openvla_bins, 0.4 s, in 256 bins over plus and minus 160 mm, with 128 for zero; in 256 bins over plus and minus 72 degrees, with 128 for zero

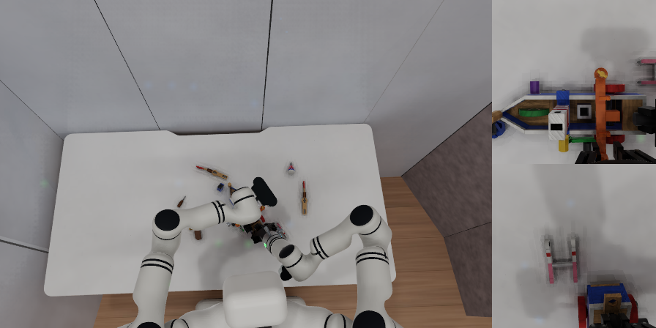R 44 218 1282, -27 -10 96, -84 52 -18, 14. L -15 200 1289, -5 30 95, 55 80 -22, 22. Camera 1350, 0 -34 -94

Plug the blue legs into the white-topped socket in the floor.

128 128 128 128 128 128 0 120 118 114 133 130 123 89
